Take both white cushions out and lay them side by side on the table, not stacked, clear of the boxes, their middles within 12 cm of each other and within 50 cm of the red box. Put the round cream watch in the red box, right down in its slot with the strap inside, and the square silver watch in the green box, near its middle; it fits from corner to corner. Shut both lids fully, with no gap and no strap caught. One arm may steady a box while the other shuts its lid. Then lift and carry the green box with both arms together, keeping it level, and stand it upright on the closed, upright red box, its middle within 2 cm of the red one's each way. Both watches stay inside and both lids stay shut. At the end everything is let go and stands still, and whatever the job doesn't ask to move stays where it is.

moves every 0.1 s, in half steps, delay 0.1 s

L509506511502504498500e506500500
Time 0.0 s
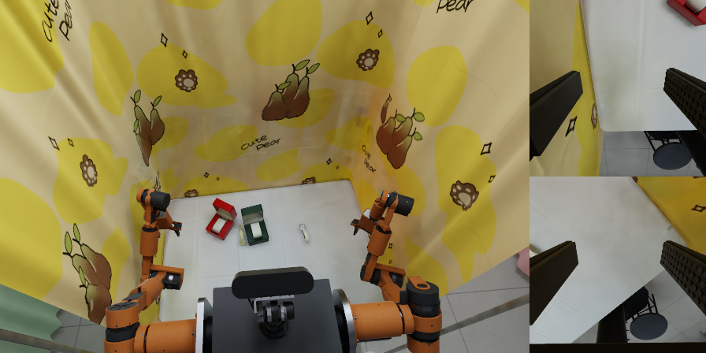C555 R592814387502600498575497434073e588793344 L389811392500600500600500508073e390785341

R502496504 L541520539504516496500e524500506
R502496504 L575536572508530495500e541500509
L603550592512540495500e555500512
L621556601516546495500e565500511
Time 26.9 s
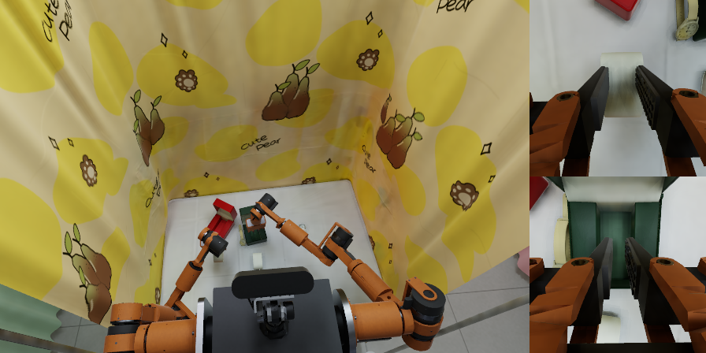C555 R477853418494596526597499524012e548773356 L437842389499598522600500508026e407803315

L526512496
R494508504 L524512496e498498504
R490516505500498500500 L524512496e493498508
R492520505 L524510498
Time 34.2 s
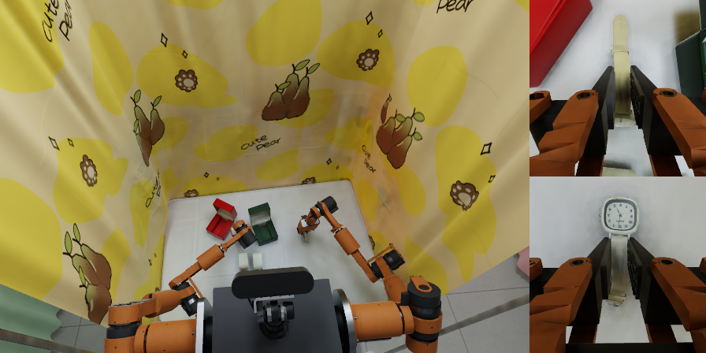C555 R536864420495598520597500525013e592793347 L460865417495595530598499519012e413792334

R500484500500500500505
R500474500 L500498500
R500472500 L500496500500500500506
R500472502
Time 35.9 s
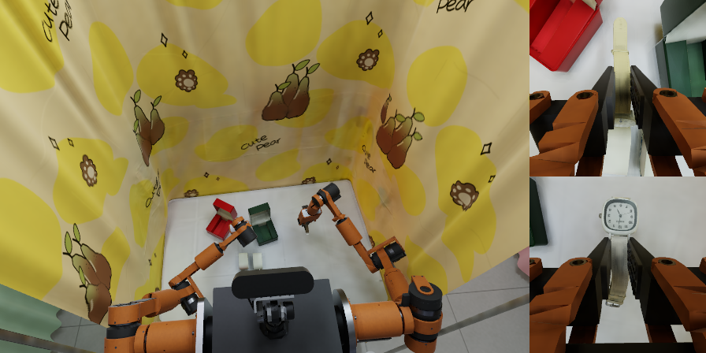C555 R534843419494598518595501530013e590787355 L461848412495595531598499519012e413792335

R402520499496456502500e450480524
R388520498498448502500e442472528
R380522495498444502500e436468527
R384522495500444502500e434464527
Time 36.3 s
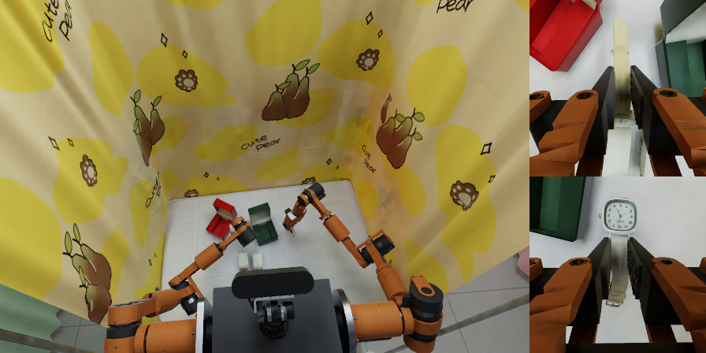C555 R511848418486598512577503564013e580782359 L461848412495595531598499519012e413792335

R394518498502448502500e436464523
R410514501504454500500e441466518
R430510503504462500500e451470512
R448506502504472500500e463476509
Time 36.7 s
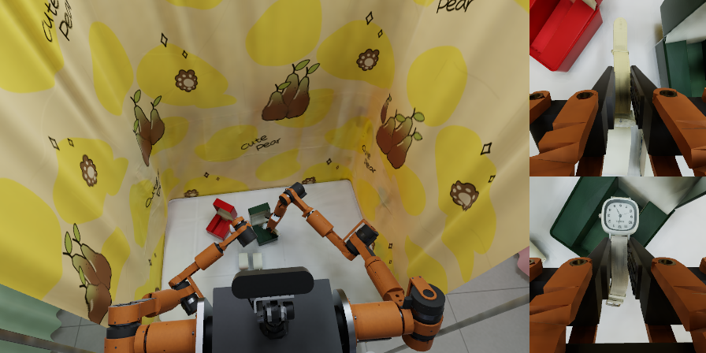C555 R492852418482598508549502587013e569776363 L461848412495595531598499519012e413792335

R470502504504484500500e480486504
R490500501502494500500e492494501
hold
hold
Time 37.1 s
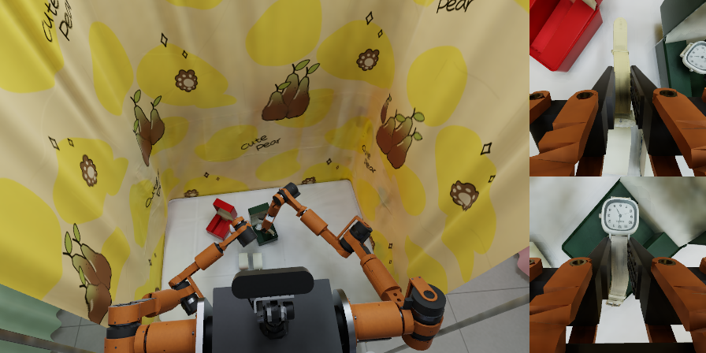C555 R488852418481598508543501590013e565774364 L461848412495595531598499519012e410792335

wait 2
L486502501498504500500e484502499
L450502498496518500500e446502500
L412496497494532500500e400500500
L386486497494540502500e372490500
L382474495498542502500e370482496
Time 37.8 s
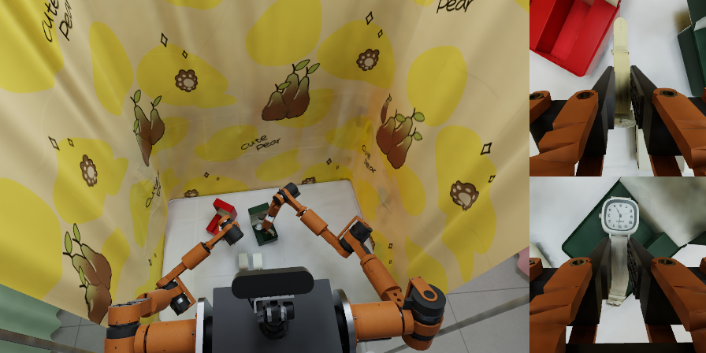C555 R488852418481598508543501590013e565774364 L445847411500596527600500497012e396791335

L404468493500538502500e390478492
L438476493500524502500e428482495
L476488498500508500500e472492498
L494498500
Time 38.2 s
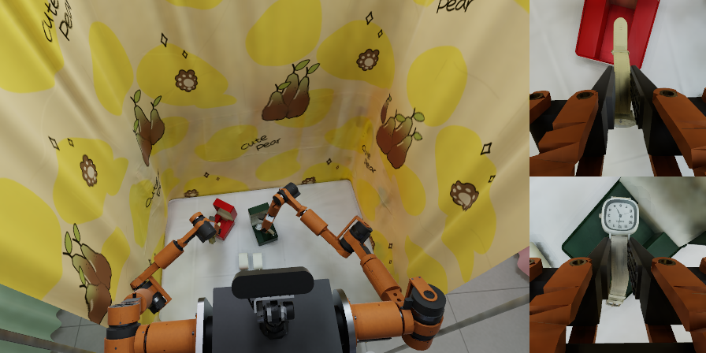C555 R488852418481598508543501590013e565774364 L430842410504596526598502478012e379788334

hold
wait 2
L505506512500506500500e500496506
L515524543500518498500e502484522
L518540576502530496500e503472536
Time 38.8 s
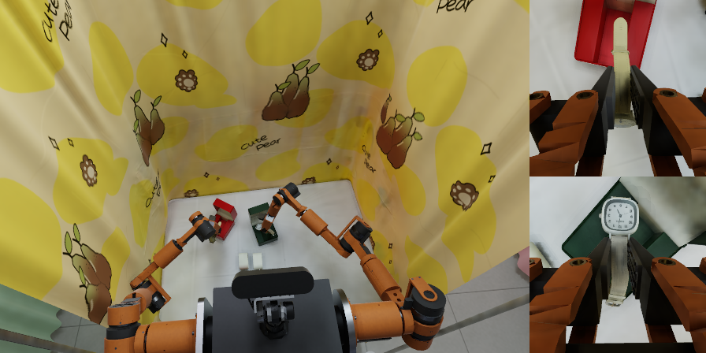C555 R488852418481598508543501590013e565774364 L432844414507596526596501471012e379786336

L515544591504532496500e505464544
L508536587506526496500e505464542
L501518560506516496500e504476528
L500504524502506498500e503490510
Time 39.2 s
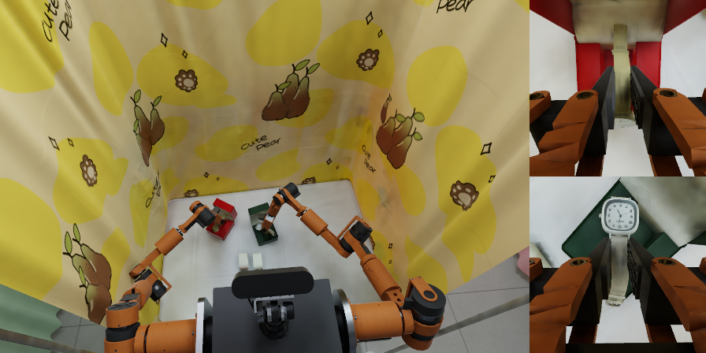C555 R488852418481598508543501590013e565774364 L433852430514595527588500453012e380781343

L500500504
hold
hold
hold
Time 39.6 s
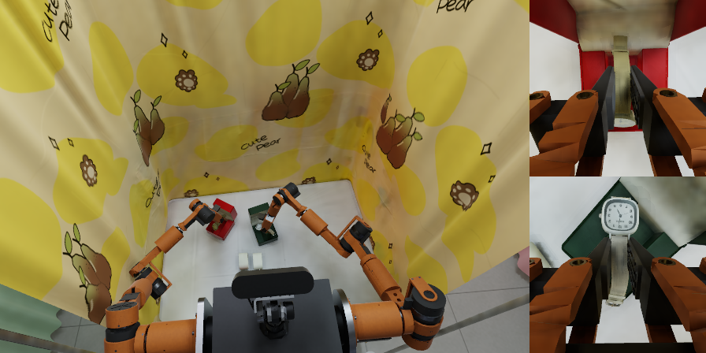C555 R488852418481598508543501590013e565774364 L434853431515595527588500453012e380780343

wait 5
L502510498
L502520496
L502514498
L500514500
L500516500
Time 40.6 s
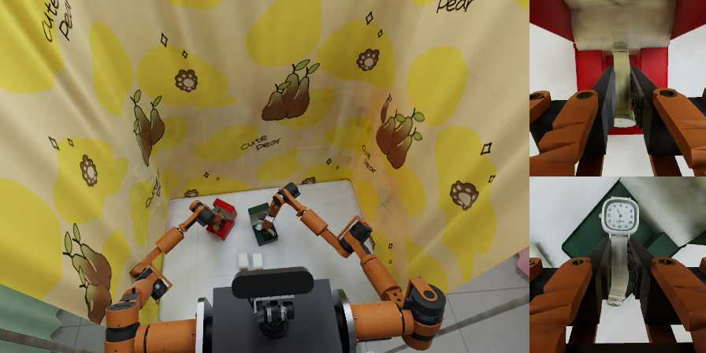C555 R488852418481598508543501590013e564774364 L435855431516595527588499453012e380781343

Re491506489 L500516500
Re489508489 L500510500
L500508500
L500512500
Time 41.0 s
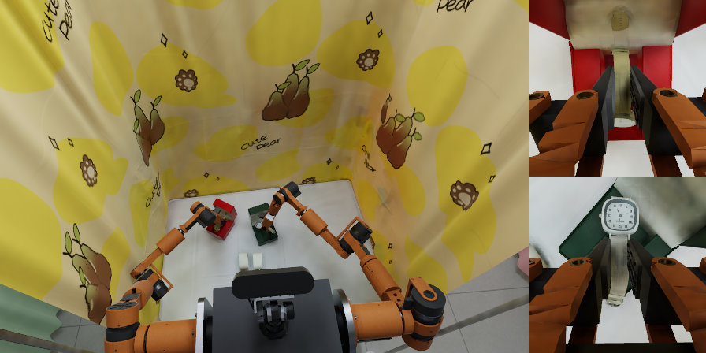C555 R488852419481598509543500590013e564774363 L435857431515595527588499453012e381782342

L500512500
L502510500
L500508500
R498500502 L500508500
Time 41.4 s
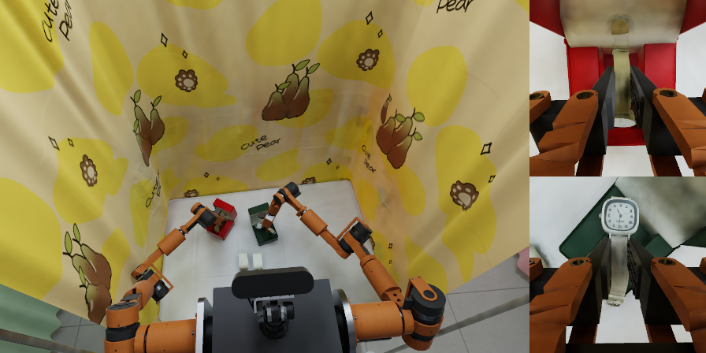C555 R488852419481598509543500590013e563774363 L435859431516595527588499453012e381782342

R498500504e487504491 L500508500
R498500502e487504491 L500508500
R496502500 L500508500
R498502502500498500500 L500506500
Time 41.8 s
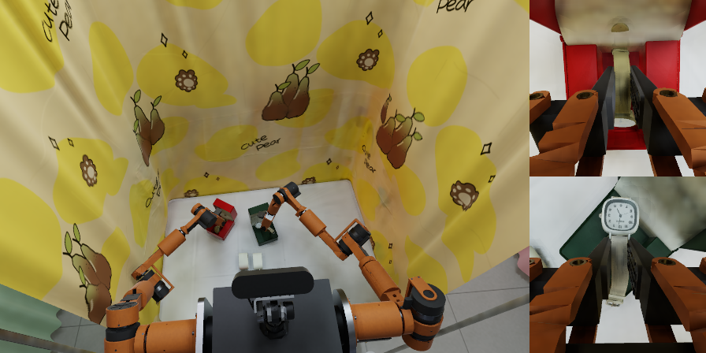C555 R488851420481598509543500590013e562775362 L435861431515595527588499453012e382783342

L500506500
R498500502 L500506500
L500504500
L500504500
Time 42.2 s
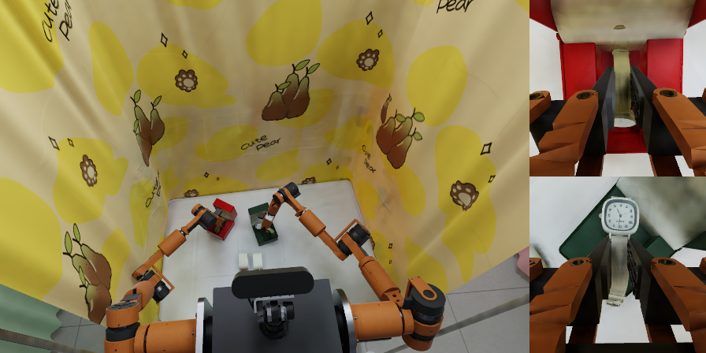C555 R488852419481598509543500590013e561775362 L435862431515595527588499453012e382783342

R498502504
R498502504e486500493 L500504500
R498502504500498500500e486502493 L500504500
R496504502 L500504500
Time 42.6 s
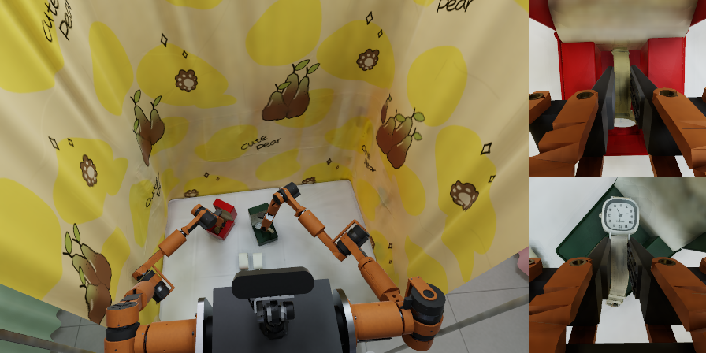C555 R488852421481598509542500591013e560775361 L435863431515595527588499453012e382783342

R498504502
R500504500 L500502500
R500506500
R500504500
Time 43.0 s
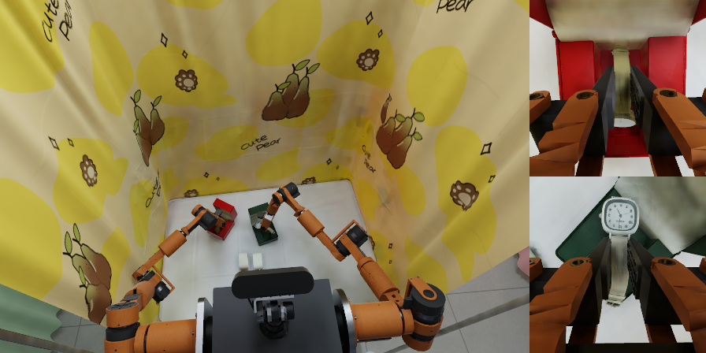C555 R487853421481598509542500591013e560775361 L435863431516595527588499453012e382783342

hold
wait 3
L498504500
L494506498
L496506498
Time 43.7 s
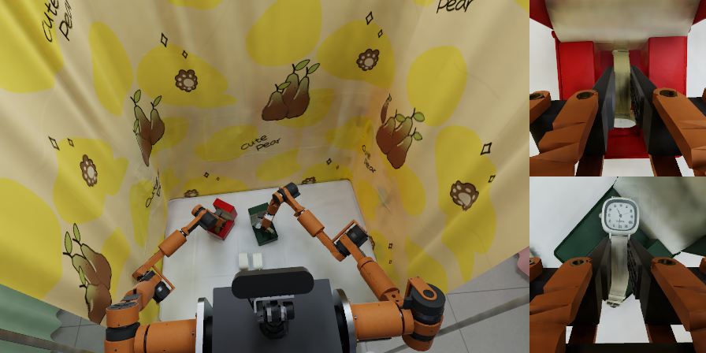C555 R487853421481598509542500591013e560775361 L435863431516595528588500452012e382783341

L498508498
L500504500
hold
R500502496 L500502496500500500514
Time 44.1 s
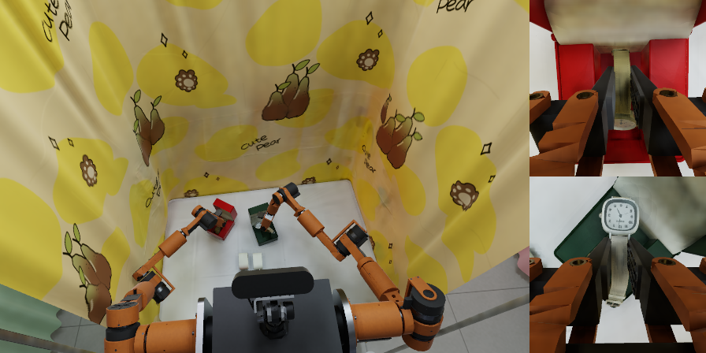C555 R487853421481598509542500591013e560775361 L435864432516595529588500452012e382783341

R498504494 L500502496500500500507
R498506496 L498504498
R500506498
R500504500500500500517 L500486498
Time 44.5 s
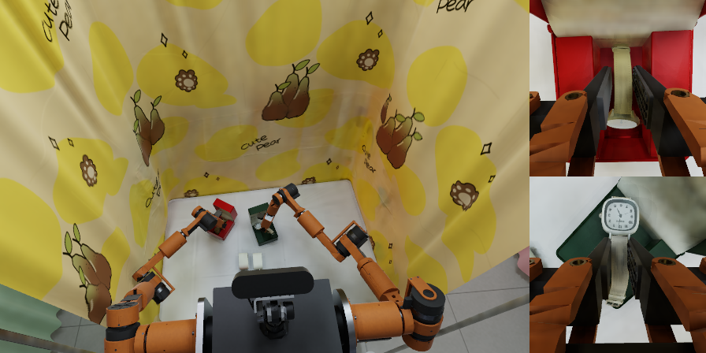C555 R487854420481598509542500591013e559775360 L435865431516595528588500452020e382784341

R500502500500500500517e491504491 L500474498
R500502500500500500513e491504491 L498484498
L498484498
L498476496
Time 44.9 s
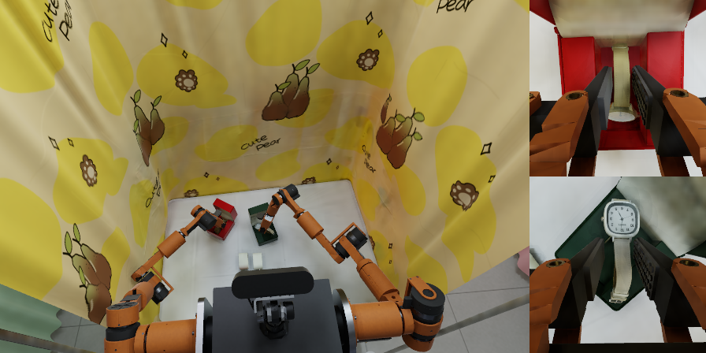C555 R487854420481598509542500591028e559776359 L434862429515595527588500452020e381783341

R500498500 L498472494
L498482496
R500496498 L498482496
R502494498 L496476494
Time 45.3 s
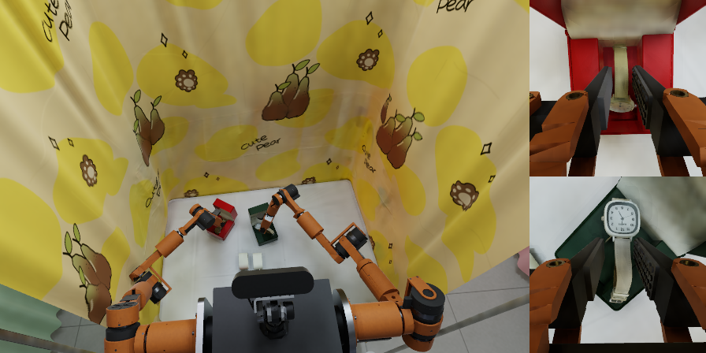C555 R487854420481598509541500591028e559776359 L434857428515595527588500452020e379783341

R502492500 L496472494
R502490500 L496472494
R508466501 L502450506
R514442499 L507428517
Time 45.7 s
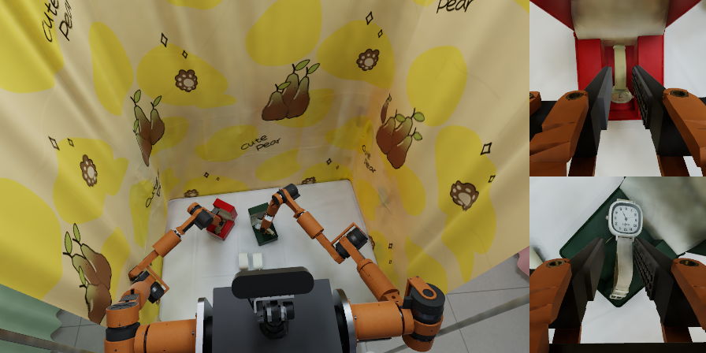C555 R487851418481598508541500591028e560776360 L433850427515595527588500452020e378780342

R516434501 L510416523
R516432501 L511416519
R514432497 L511418519
R514430495 L510416521
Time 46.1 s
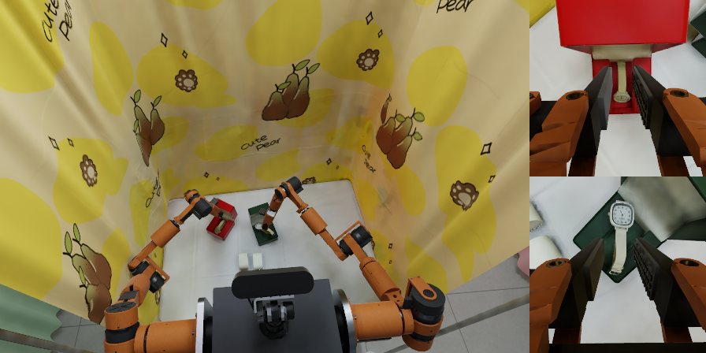C555 R491837418482598508541500591028e562774362 L435832431515595527588500452020e378773349

R514432495e498490506 L510418521
R514430495e495488508 L510416521
R508460499 L507450513
R502490502 L504486504
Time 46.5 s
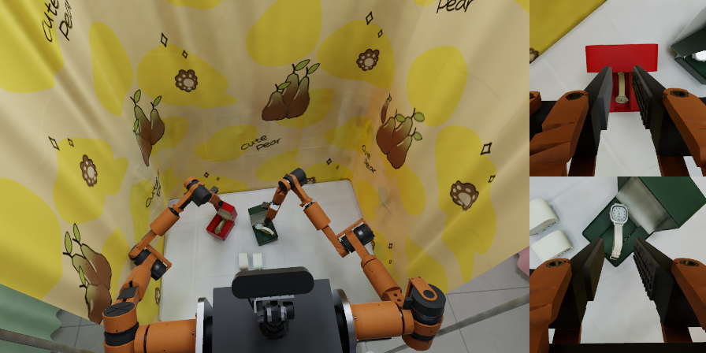C555 R493824418482598509541500591028e563772364 L437816436515595528588500452020e380767355

hold
hold
hold
L502502504e504496504
L507508513498500502500e517490511
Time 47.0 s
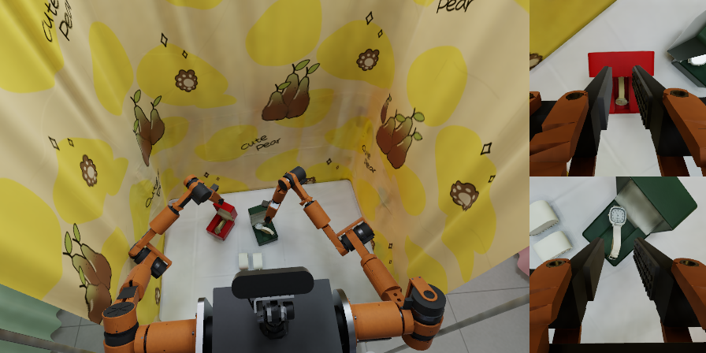C555 R493824418482598509541500591028e563772364 L437816436515595528588500452020e382765357

L512514523496500506500e533482520
L518516533494500506500e546474530
L521518538493500508500e554466532
L523518538493498510500e562460535
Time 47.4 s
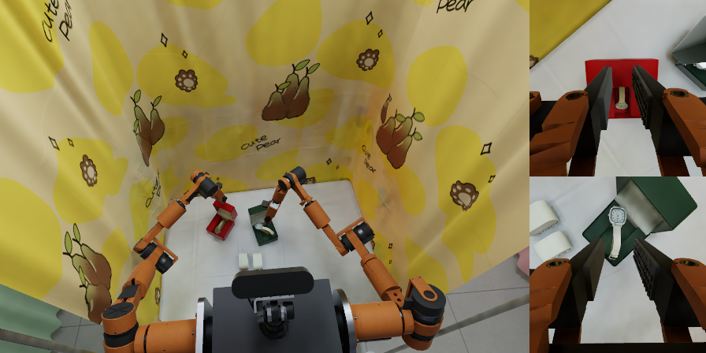C555 R493824418481598509541500591028e563772364 L440821441511597523588501453020e389761361

L522518534491498509500e566456533
L518514529493500510500e564456529
L516508525495500512500e558458524
L511506519495500510500e553460520
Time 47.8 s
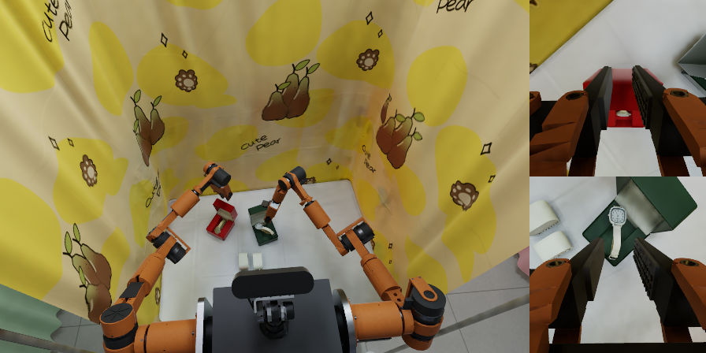C555 R493823418481598509541500591028e563772364 L444825447503598517588506453020e401753367

L507502513495502508500e539470513
L506500506e523482508
L502498504e506494502
hold
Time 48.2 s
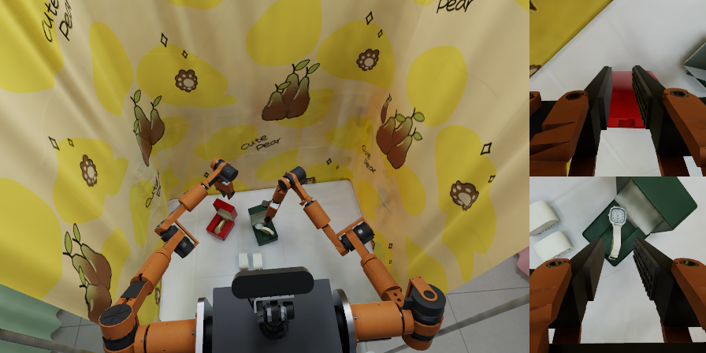C555 R493823418481598509541500591028e563771364 L445826449500599515588508453020e407748369

hold
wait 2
R491498515502502504500e494498500
R472496556509504511500e482492499
R454496599517506517500e468484498
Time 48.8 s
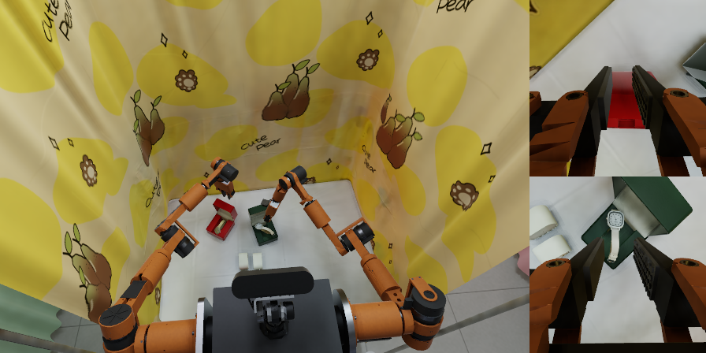C555 R491824423478597512543499590028e561771364 L445826449500599515588508453020e408748369

R449500617521506518500e458480495
R454508609521504516500e456478495
R464512584517502511500e464482493
R476510548512500507500e476488496
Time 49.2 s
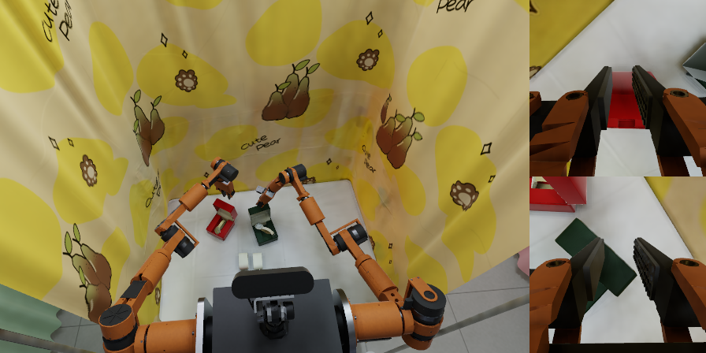C555 R482826445468591526546491588028e554768363 L445826449500599515588508453020e408748369

R489504517e490494499
hold
hold
hold
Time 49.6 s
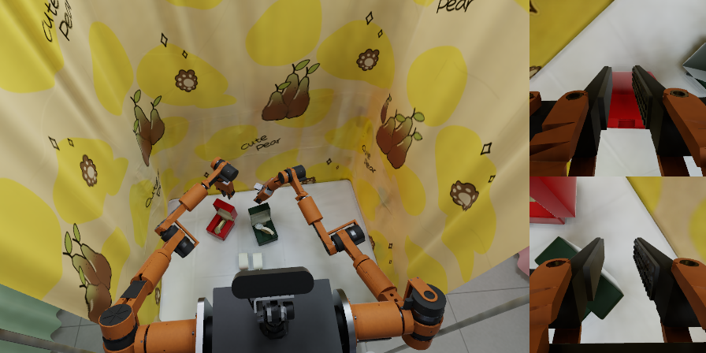C555 R480826448466590528546490588028e552767363 L445826449500599515588508453020e408748369

hold
R500510500
R500522500
R500528500 L500512500
R500526502 L500524500
R503520492 L500526500
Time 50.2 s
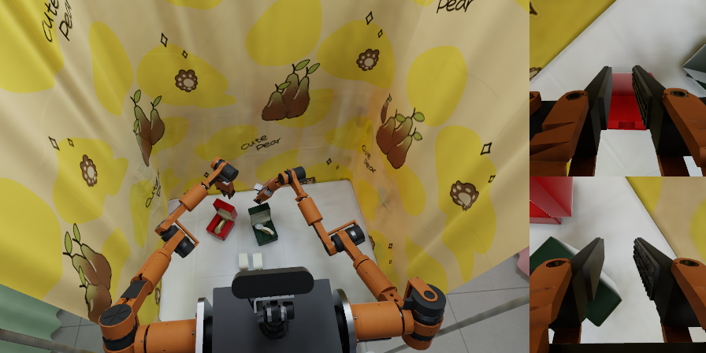C555 R480830449466590529546489588028e552768362 L445827450500599516588508453020e408749369

R505514486 L500526498
R508510479 L496522494
R510508475 L493518487
R510504475 L489514481
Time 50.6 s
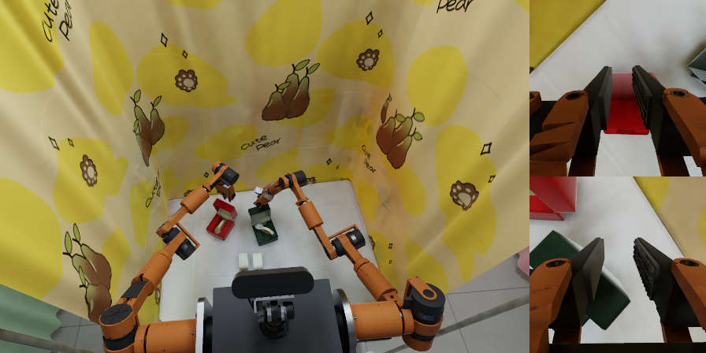C555 R480831445465589529545489588028e553772359 L445832448500599516588508452020e407752368

R510500475 L486510479
R510500475 L486508477
R510500475 L488504477
R510504473 L484504477
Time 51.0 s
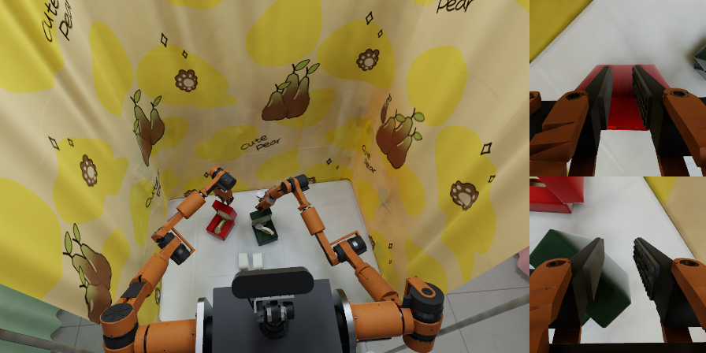C555 R482831439465589529545489588028e556777356 L442833444500599516588508452020e402756365

R508502475e519518493 L486502477
R510504475e523518494 L484504477
R510506475 L484506477
R510508475 L484508477
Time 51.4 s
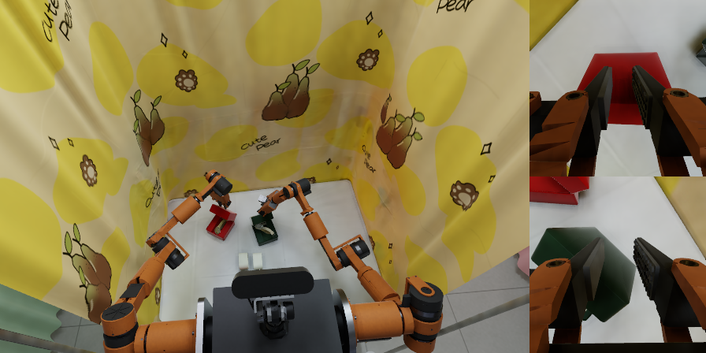C555 R485832434466589529546489588028e559781353 L439833439500599516588508452020e396761363

R510510475 L486510477
R510512475 L484512477
R508512475e519514491 L486512479
R508514477e521514494 L486512479e489526481
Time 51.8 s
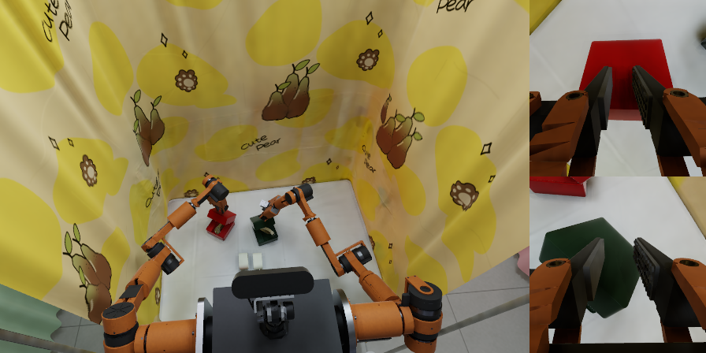C555 R486834429466589529546489588028e561786349 L436835434500599516588508452020e392765359

R510516479 L486514479e492526479
R508516479 L488518479
R507516481 L489516481
R505512488 L493510489
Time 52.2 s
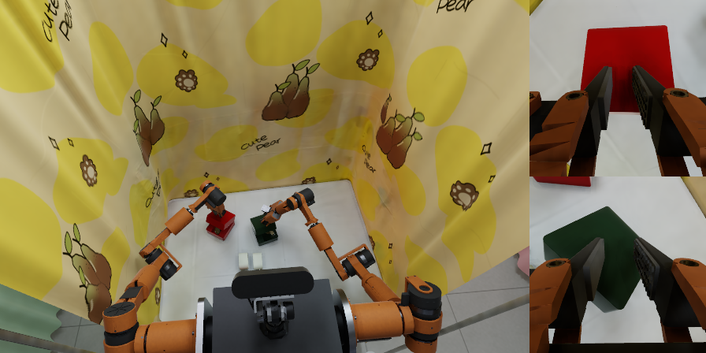C555 R488837425466589529545489588028e564789347 L434838430500599516588508452020e390769356

R503512488 L493510491
R503512486e516506499 L493512489
R505512486e518506501 L493514487
R505510490 L495512490
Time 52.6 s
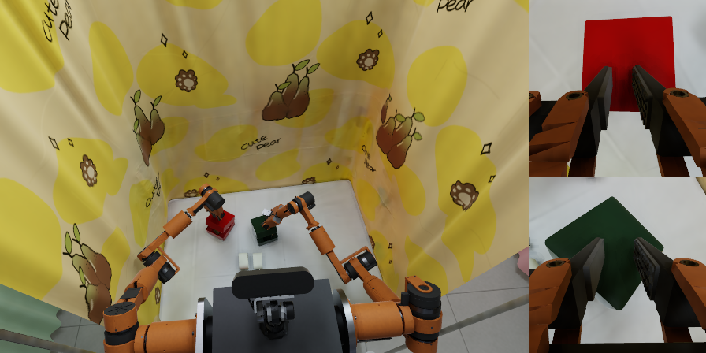C555 R489840422467590528545489589028e566791345 L432841428500599515588508452020e388771354

R503512492 L495512492
R503512490 L495512492
R503510492 L495510492
R501508492 L496508494
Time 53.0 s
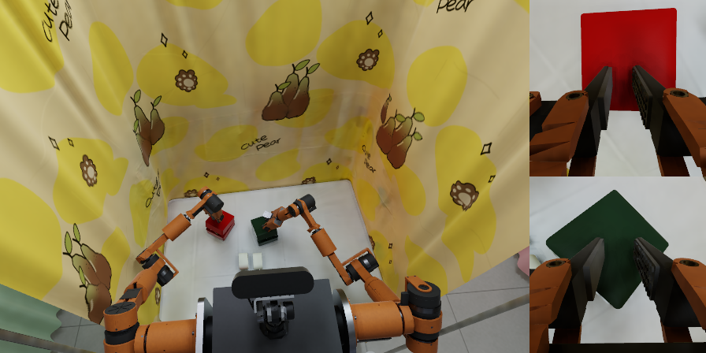C555 R489842420466590528545489588028e568792344 L431843426500599515588508452020e387773353

R500508494 L496508496
R500508494 L496508494
R500506494 L496508494
R500506494e510500505 L496506496
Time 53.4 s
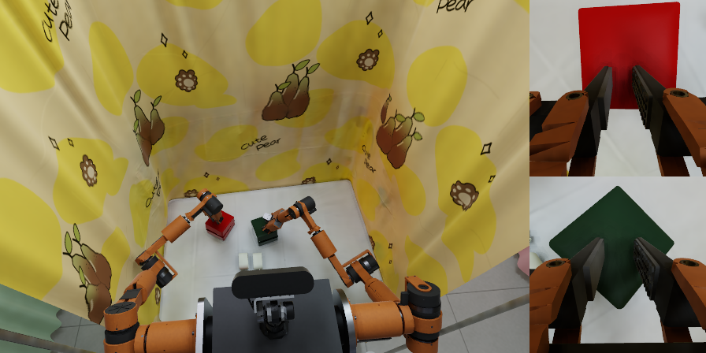C555 R489843419466590528545490589028e569793343 L431844425500599515588508452020e386774352

R500506496e512500507 L496506496
R502504498 L498504498e507510492
R500504496 L498504498e507510492
R500504496 L498504496
